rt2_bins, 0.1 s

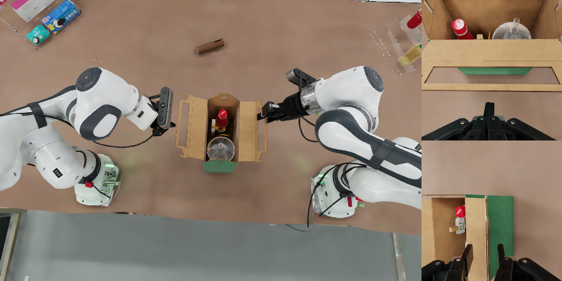R 168 -159 303, 1 53 -85, 0 -85 -53, 38. L 136 171 275, 0 -43 -90, -100 -1 0, 0. Camera -145 23 1114, 26 0 -96, 5 -100 1

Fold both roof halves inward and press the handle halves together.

0 128 128 128 128 128 128 147 128 128 128 128 128 128 254
